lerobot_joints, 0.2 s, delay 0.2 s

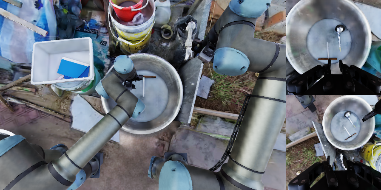R joints 75 -77 60 -77 -93 21, 600 -340 641, 7 -5 -100, 57 82 0, 46. L joints 48 -72 89 -114 -88 -37, 569 -10 404, 11 -5 -99, 6 100 -4, 30. Camera 314 -74 1202, 19 0 -98, 0 -100 0
{"right_j1.pos": 75.4, "right_j2.pos": -77.3, "right_j3.pos": 59.7, "right_j4.pos": -77.4, "right_j5.pos": -92.5, "right_j6.pos": 20.7, "right_grip.pos": 52, "left_j1.pos": 48.2, "left_j2.pos": -72.1, "left_j3.pos": 89.0, "left_j4.pos": -114.3, "left_j5.pos": -88.2, "left_j6.pos": -37.5, "left_grip.pos": 35}

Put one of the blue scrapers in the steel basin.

{"right_j1.pos": 75.4, "right_j2.pos": -77.3, "right_j3.pos": 59.7, "right_j4.pos": -77.4, "right_j5.pos": -92.5, "right_j6.pos": 20.7, "right_grip.pos": 52, "left_j1.pos": 54.5, "left_j2.pos": -74.2, "left_j3.pos": 74.2, "left_j4.pos": -94.9, "left_j5.pos": -93.0, "left_j6.pos": -30.4, "left_grip.pos": 36}
